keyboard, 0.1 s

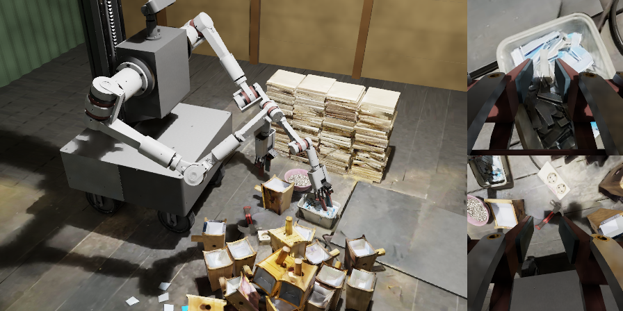R 125 1073 1458, 3 100 10, -64 9 -76, 33. L 427 1337 1546, 33 90 -29, -77 7 -64, 28. Camera 1412, 0 56 83, 100 0 0

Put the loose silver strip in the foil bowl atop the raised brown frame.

L> d1 s1
